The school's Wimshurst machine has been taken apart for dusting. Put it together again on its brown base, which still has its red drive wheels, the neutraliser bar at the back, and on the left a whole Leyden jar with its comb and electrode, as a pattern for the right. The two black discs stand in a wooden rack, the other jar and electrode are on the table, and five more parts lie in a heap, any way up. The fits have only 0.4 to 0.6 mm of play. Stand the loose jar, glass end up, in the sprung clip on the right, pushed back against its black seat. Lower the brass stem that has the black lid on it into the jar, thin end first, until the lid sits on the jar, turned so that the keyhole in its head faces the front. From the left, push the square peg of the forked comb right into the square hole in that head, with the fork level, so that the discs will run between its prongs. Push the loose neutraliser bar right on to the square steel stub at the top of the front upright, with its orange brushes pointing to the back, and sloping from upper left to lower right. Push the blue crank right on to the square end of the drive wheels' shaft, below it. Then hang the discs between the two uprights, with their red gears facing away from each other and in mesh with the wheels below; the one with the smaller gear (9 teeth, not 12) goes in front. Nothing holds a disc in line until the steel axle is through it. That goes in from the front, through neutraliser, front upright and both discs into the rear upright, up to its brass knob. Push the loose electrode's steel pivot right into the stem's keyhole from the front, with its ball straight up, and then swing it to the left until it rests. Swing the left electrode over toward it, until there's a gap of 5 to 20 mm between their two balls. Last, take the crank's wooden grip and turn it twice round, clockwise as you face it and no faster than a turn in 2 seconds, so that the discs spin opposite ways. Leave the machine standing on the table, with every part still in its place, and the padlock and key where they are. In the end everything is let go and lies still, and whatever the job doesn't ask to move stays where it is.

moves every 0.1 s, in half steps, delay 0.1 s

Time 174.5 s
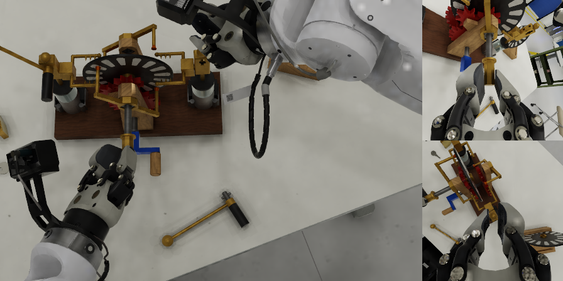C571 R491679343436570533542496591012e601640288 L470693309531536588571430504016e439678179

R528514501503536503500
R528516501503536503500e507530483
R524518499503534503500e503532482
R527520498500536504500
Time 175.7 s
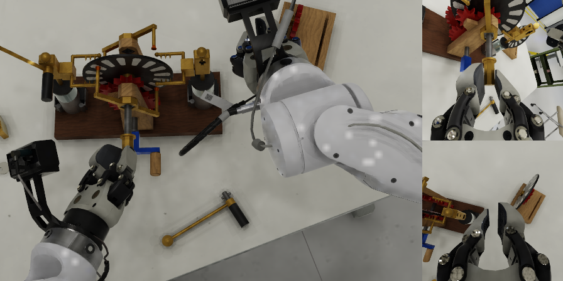C571 R509685351479559578596496529012e598658278 L470693309531536588571430504016e439678179

R524542495497538507500
R524550495497538507500
R527550498499538508500e414564410
R523556497497536507500
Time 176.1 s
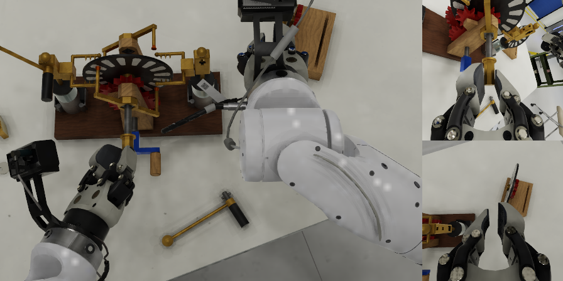C571 R516691353499556583600499502012e584674263 L470693309531536588571430504016e439678179

R520556498495532507500
R516544498498524504500e433516442
R511534505498514504500e450508458
R506530507497506503500
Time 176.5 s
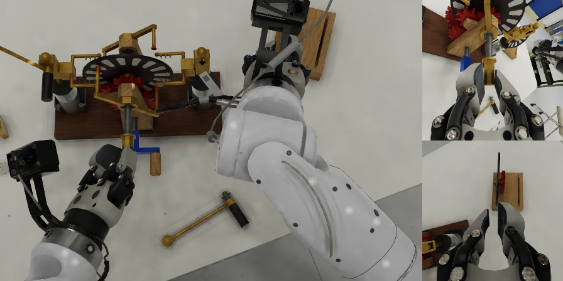C571 R520699355514556582598503482012e570680250 L470693309531536588571430504016e439678179

R507520509
R502514510498502499500e467500480
R502512510500504500500e459498474
R500518504497504503500
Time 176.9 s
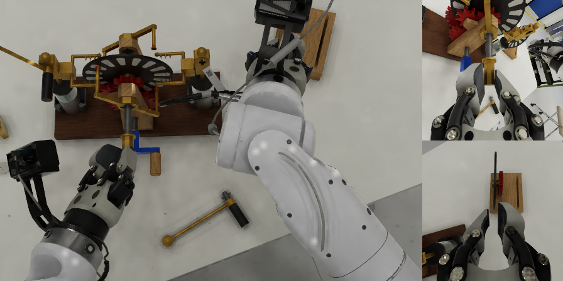C571 R522701357516556582598503479012e565680247 L470693309531536588571430504016e439678179

R504518506
R501510507500502500500e470496483
R500504504e471496481
R496510494
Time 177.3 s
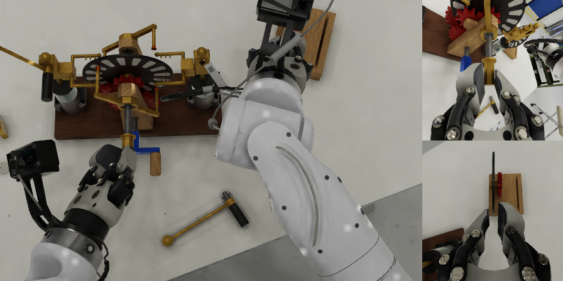C571 R523703359517556581597503478012e560680245 L470693309531536588571430504016e439678179

R499506497
hold
hold
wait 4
R504510512500502500510
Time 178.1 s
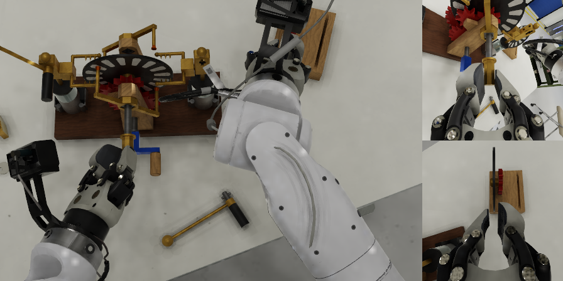C571 R522704359517557581597503477012e559679244 L470693309531536588571430504016e439678179

R507516525500502500510
R509516525500502500506
R506510522e482492506
R506510518e482492501
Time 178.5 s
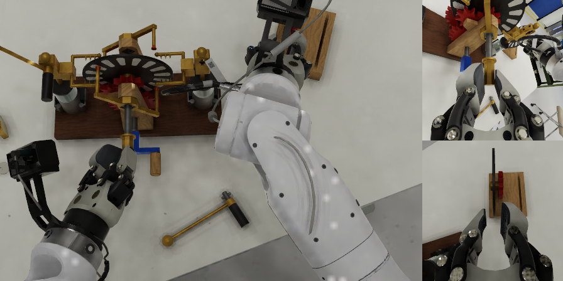C571 R523707362518557581597504476021e558678246 L470693309531536588571430504016e439678179

R502508512
R504508512
R503506514
R503506514
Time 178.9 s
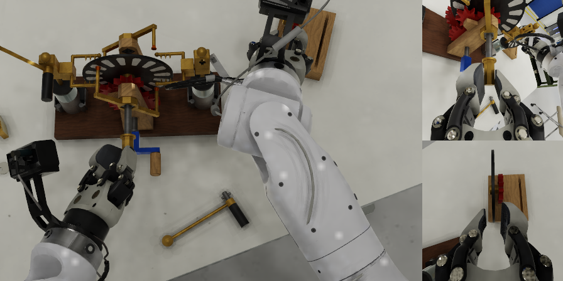C571 R524710365518557581597503476021e556677246 L470693309531536588571430504016e439678179

R504504512
R503502508
R503500503
hold
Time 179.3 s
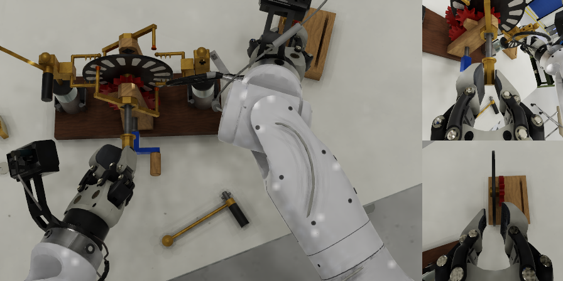C571 R524711366518557580597503476021e556677247 L470693309531536588571430504016e439678179

hold
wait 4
R499498502500500500479
R499498502500500500479
R500500500500500500490
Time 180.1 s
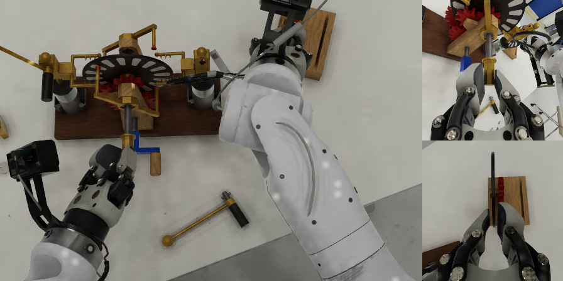C571 R524710367518556581597503476007e556677248 L470693309531536588571430504016e439678179

hold
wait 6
R500476500
R500452500
R484420498502490501497
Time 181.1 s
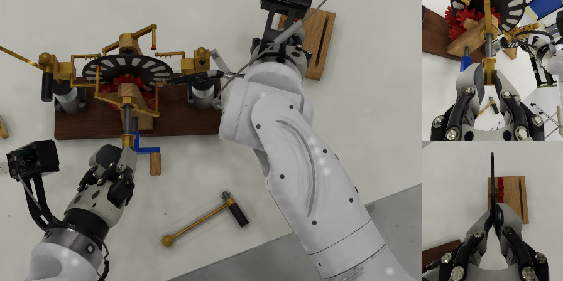C571 R524709366518558580597503476004e556677248 L470693309531536588571430504016e439678179

R466404494503480499497
R446408490504470500497
R437422485504464500497
R438430483503462499497
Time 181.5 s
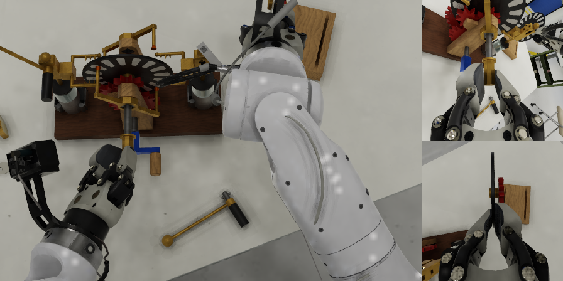C571 R516693363504558582600502493004e558677250 L470693309531536588571430504016e439678179

R438432483503460499497
R443432485503462497497e519492532
R448436485502464496497e517488537
R454442490500462494497
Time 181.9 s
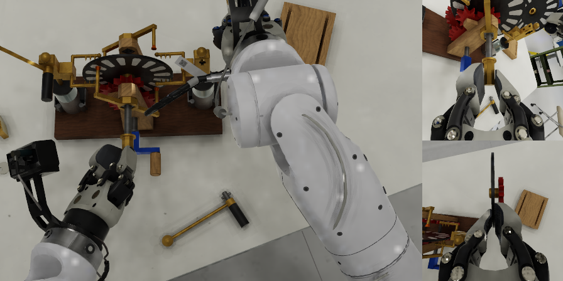C571 R503682358482559579598501522004e560676253 L470693309531536588571430504016e439678179

R456446490498462495497
R464452492497464492497
R468454493497466492497
R474458496497466492497
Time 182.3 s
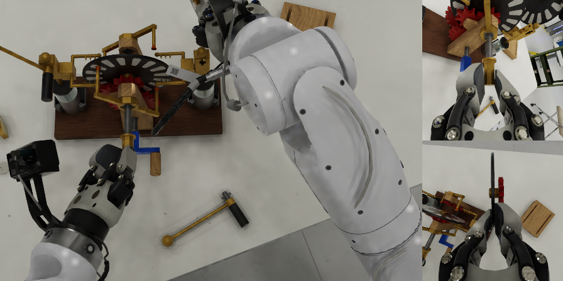C571 R494674354464563569587497549004e561672261 L470693309531536588571430504016e439678179

R476462496495464491497
R477466499495466491497
R477464499495466491497
R476466496494466489497
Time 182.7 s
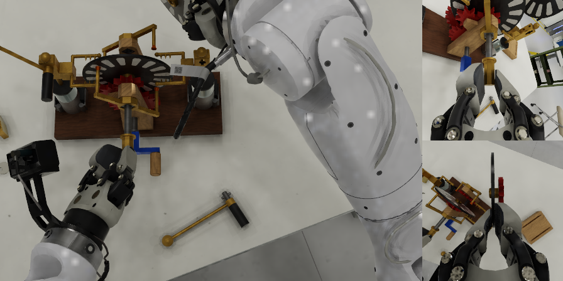C571 R488668350451569554570494571004e562666269 L470693309531536588571430504016e439678179

R477464497494466489497
R474464496495466491497e549428579
R485468505497466486497
R480468500497464486497
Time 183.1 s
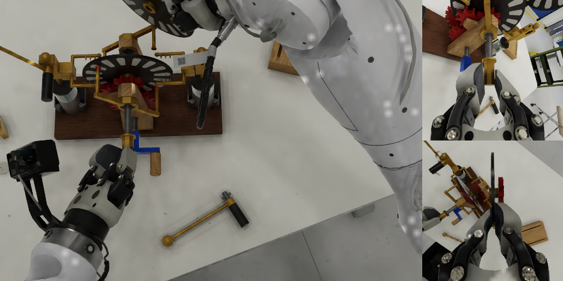C571 R483663347444575535548495588004e566655281 L470693309531536588571430504016e439678179

R479466498496466488497
R479468498496466488497
R478468500495466487497
R478466500494466489497
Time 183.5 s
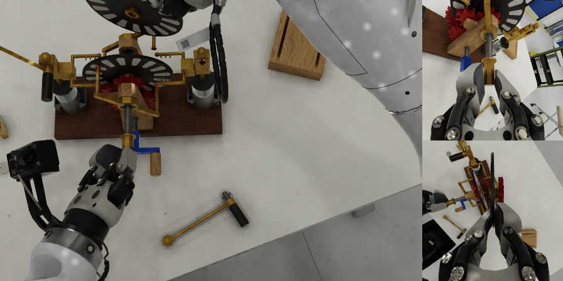C571 R479658344444581515522497598004e566639289 L470693309531536588571430504016e439678179

R477466497496466490497
R478494495496470490497
R479520498496474490497
R488548497499488493497
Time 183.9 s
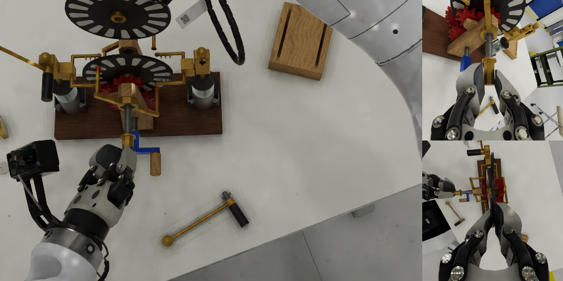C571 R475656343448585498497501600004e561623292 L470693309531536588571430504016e439678179

R494560498e510510502
R499552497e519508506
R507552503
R499546502
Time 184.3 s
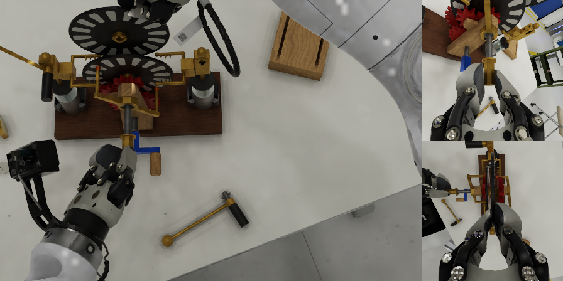C571 R474667342450586496494501600004e560623291 L470693309531536588571430504016e439678179

R500546500
R501532498
R500526500e506496502
R498522499e506492502
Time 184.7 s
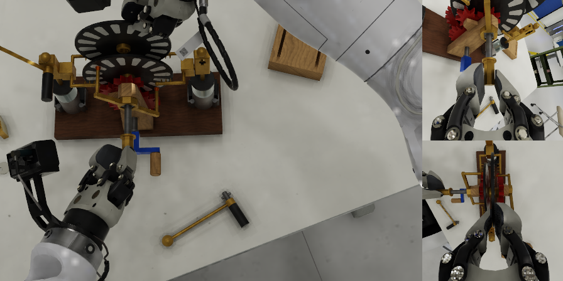C571 R474675342449586496494501600004e560626291 L470693309531536588571430504016e439678179

R505518504
R501512503
R497514501
R498514499
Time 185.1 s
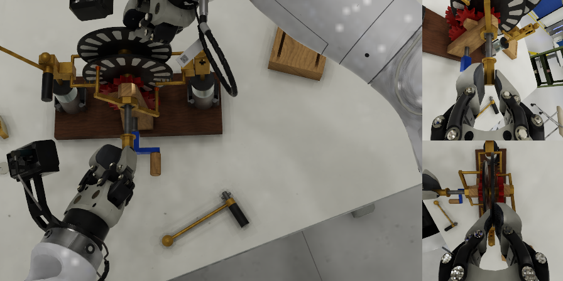C571 R474678342450586496494501600004e561626292 L470693309531536588571430504016e439678179

R498514499
R496512498
R496506498
R496500498e499490502
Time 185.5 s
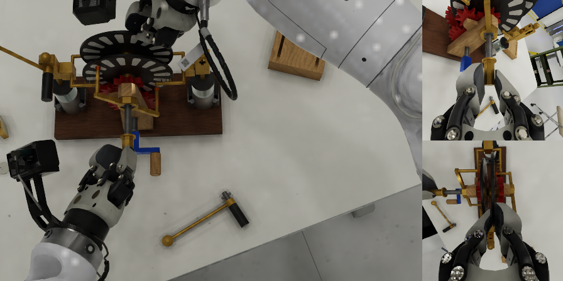C571 R475681342450587496495501600004e561627291 L470693309531536588571430504016e439678179

Re499488502
R502496505
R501496503
R499496502
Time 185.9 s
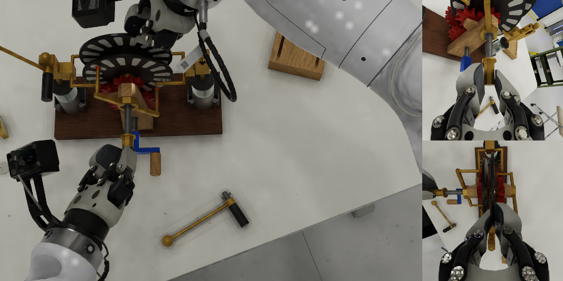C571 R474682342450587496494501600004e561626292 L470693309531536588571430504016e439678179

hold
hold
R497504501
R497510501499500497497
R498512499
